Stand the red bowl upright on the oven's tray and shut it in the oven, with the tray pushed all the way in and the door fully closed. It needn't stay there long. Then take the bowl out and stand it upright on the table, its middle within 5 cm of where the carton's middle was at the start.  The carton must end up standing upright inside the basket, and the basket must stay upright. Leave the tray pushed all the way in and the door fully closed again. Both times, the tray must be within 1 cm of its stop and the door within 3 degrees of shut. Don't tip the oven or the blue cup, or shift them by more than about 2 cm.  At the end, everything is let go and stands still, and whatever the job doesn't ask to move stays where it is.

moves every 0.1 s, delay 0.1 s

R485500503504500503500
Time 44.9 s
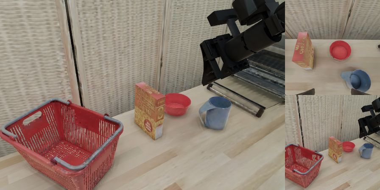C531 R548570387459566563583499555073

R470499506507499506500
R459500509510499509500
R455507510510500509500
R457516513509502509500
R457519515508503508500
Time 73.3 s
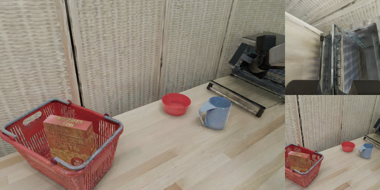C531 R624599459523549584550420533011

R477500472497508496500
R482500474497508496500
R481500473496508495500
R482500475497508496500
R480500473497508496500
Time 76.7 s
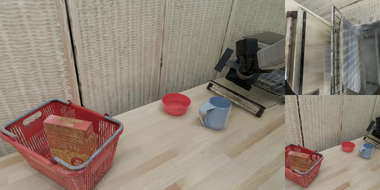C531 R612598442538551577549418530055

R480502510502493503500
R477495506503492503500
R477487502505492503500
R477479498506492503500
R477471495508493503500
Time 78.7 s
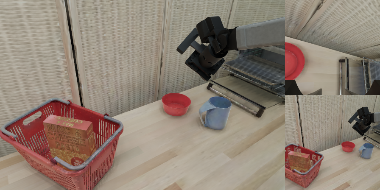C531 R556587429496563577566444549043

R453519491491494512500
R452521492490494512500
R452521491490495512500
R451521491490495512500
R451520490491494512500
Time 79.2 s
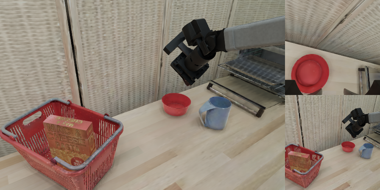C531 R538592425481568571570459558043

R452520491491494512500
R453521492491494511500
R456519495492495511500
R461518496493496510500
R466515498494496509500
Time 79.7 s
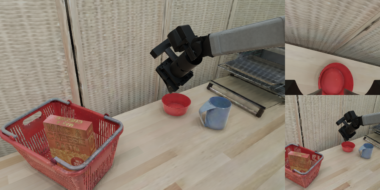C531 R525598420470571564571471565043

R473510501496497507500
R480511505498498505500
R486512507498499503500
R488514508498499502500
R489515509
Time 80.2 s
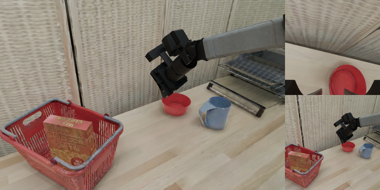C531 R521602419468573560571476566043

R489513509498499502500
R489512509
R490512510499499502500
R490510510
R490508510
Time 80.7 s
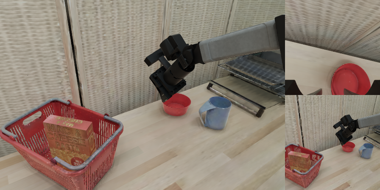C531 R521606419469575559571477566043

R490505510
R490503510500498503500
R490502510501498503500
R490502510501498503500
R493503507
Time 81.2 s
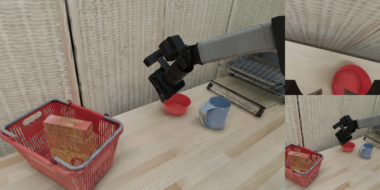C531 R520606420468575558571478567043

R496503505
R498501503
R498499502
R499498502
hold
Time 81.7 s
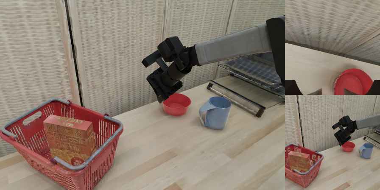C531 R518607421466574558570479568043

hold
R502501499
R502502499
R502502499
R502502499
R502502499
R502502499
R505512500497501497500
R508522501496502496500
R510531501494502495500
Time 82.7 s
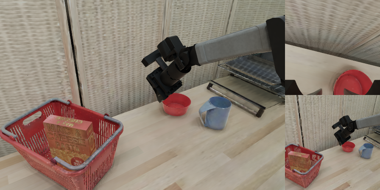C531 R518609421466575557570479568043

R513533503494503495500
R515530504494503495500
R514529504495503495500
R510518504497502497500
R506508503
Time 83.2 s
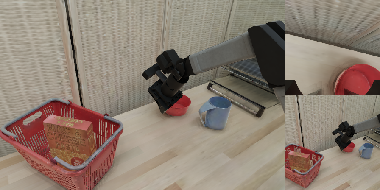C531 R522623421473581551570480568043

R503499503500501499495
R502496503501501500495
R503496503501501500490
R503496503501501500490
R503496503501501500495
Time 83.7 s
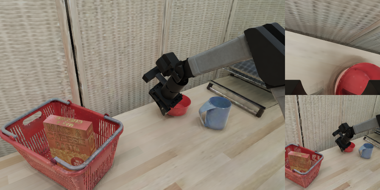C531 R522623421473582551570480568023

R502496503500501500490
R501496502500501500490
R500497501500501500490
R501500498499500499495
R501502497499500499492
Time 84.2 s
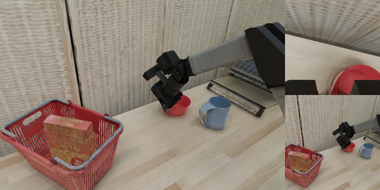C531 R522622423473581552571480568003

R501502497499500499496
R501502497
R502502497
R506487499501501501505
R511471501504503503500
R516455503506504504500
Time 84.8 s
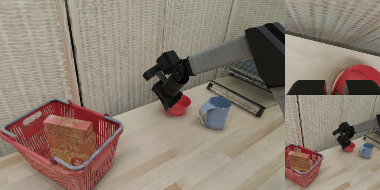C531 R522621423473581552571480568004

R521440505507505505500
R524425508507506504500
R525420508505506503500
R530419510503507501500
R537421510502507500500
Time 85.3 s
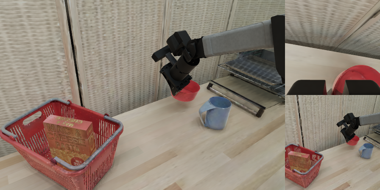C531 R530599427474577558576479562003

R545439507500507499500
R549458503499506499500
R550473501498504498500
R534481498
R530480501500500500500
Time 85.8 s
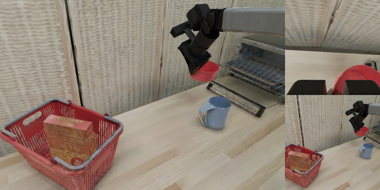C531 R549587432483579559582478553003

R529478505502499502500
R535478508503500502500
R530478508504500502500
R532477509504500502500
R530476509505499502500
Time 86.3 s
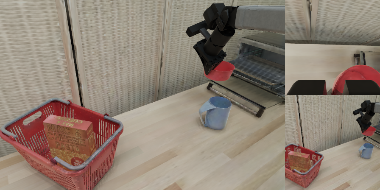C531 R563587435487581557584479550003

R534476511505500502500
R528479509505500502500
R530480509504500501500
R530482510504499501500
R533484512503499501500
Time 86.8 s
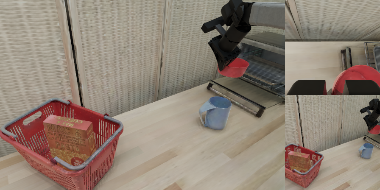C531 R576583439488580559586479547003

R528489511
R529495511501500500500
R529503511499500500500
R534506513
R529506510498500500500
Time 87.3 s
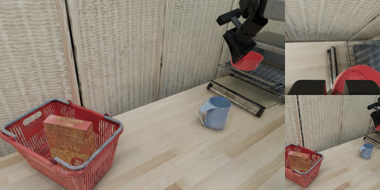C531 R593580444491578561588477542003

R528506512499501500500
R523506512499501501500
R521507514500501501500
R516507510
R515508508500500501500
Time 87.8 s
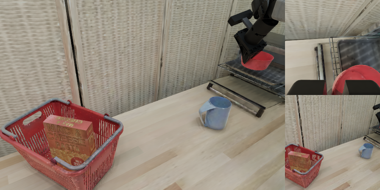C531 R603581448494579561590477538003

R511506509500500501500
R509505511
R508505510501500501500
R508506507
R507506506500500500500
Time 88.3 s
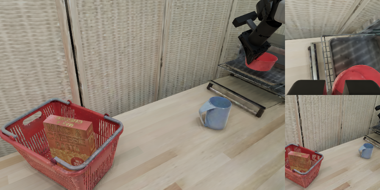C531 R607583450495579561590478536003

R507505508501500500500
R507505508
R507505507501500500500
R505503507
R503502506
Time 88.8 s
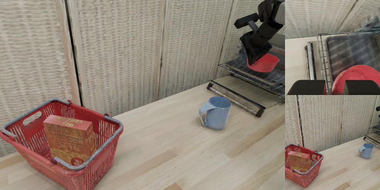C531 R610584451496579561591478535003

R501501505
R501502505
R501502505
R501501505
R500501504
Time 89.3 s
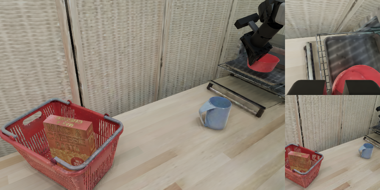C531 R610585452496579561591477536003

R500499503
R500498502
R500498502
R500498502
R500498502
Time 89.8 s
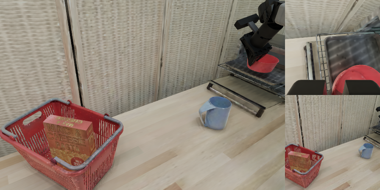C531 R610585452495579561591478536003

R500498502
R500499502
R500499502
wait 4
R506506503499501501500
R510511505498502501500
R511512506
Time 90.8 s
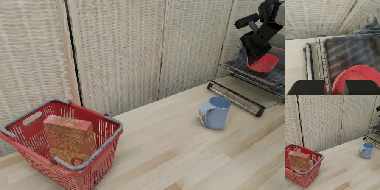C531 R611585454495578563591477535003

R510515504497501500500
R507514502496501500500
R504511501497500500500
R503510500497500500500
R503511496496500501500
